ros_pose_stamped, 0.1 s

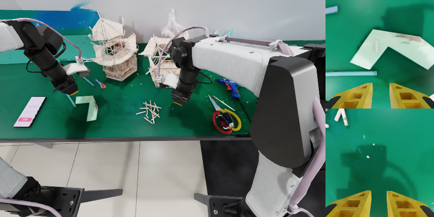R 372 -122 73, 6 9 -99, 92 -40 2, 15. L 387 325 99, 0 1 -100, -72 -69 -1, 17. Camera 60 -78 528, 50 5 -86, 5 -100 -3
right_pose: {position: {x: 0.3716, y: -0.1216, z: 0.0729}, orientation: {x: -0.834, y: -0.549, z: -0.050, w: 0.022}}
right_gripper: {position: 0.0151}
left_pose: {position: {x: 0.3875, y: 0.3247, z: 0.0993}, orientation: {x: -0.919, y: 0.394, z: 0.000, w: 0.004}}
left_gripper: {position: 0.0172}

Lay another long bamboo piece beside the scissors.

right_pose: {position: {x: 0.3688, y: -0.0780, z: 0.0768}, orientation: {x: -0.821, y: -0.570, z: -0.033, w: 0.003}}
right_gripper: {position: 0.0148}
left_pose: {position: {x: 0.3875, y: 0.3247, z: 0.0994}, orientation: {x: -0.919, y: 0.394, z: 0.001, w: 0.004}}
left_gripper: {position: 0.0177}
